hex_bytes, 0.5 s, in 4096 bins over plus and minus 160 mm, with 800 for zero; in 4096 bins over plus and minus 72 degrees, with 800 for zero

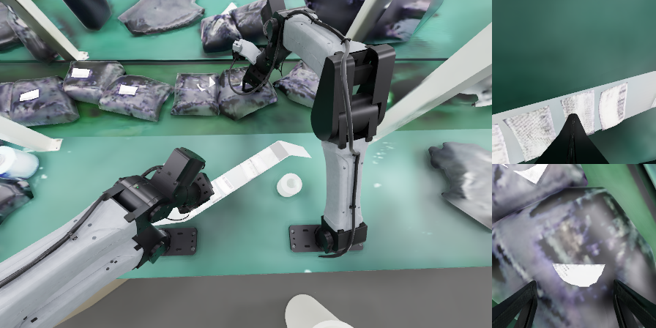R 19 505 456, -46 88 15, 36 3 93, 73. L -103 534 80, 30 94 17, 82 -35 46, 0. Camera 549, 2 95 30, 100 -2 0

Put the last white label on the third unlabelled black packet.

5D741B4E18E77F761C3397FD806802800800800FFF
